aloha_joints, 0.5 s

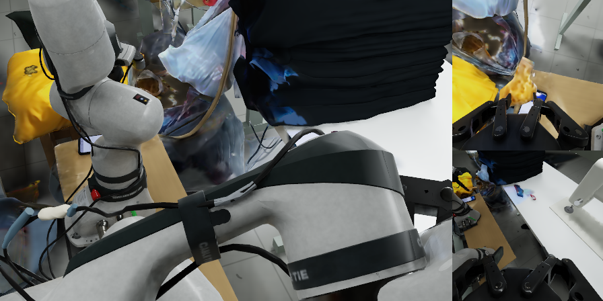R joints 17 -69 -44 -141 -11 96 -65, 278 -370 936, 30 46 -84, 83 -55 0, 89. L joints 43 -13 42 -167 -3 161 74, 70 580 599, 18 4 -98, 24 -97 0, 53. Camera -49 -618 1465, 26 70 -67, 94 -35 0
[0.758, -0.227, 0.736, -2.919, -0.059, 2.802, 1.292, 0.60, 0.299, -1.210, -0.772, -2.463, -0.201, 1.669, -1.141, 1.00]

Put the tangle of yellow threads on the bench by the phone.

[0.836, -0.366, 1.025, -2.957, 0.047, 2.686, 1.707, 0.15, 0.299, -1.210, -0.772, -2.463, -0.201, 1.669, -1.141, 1.00]
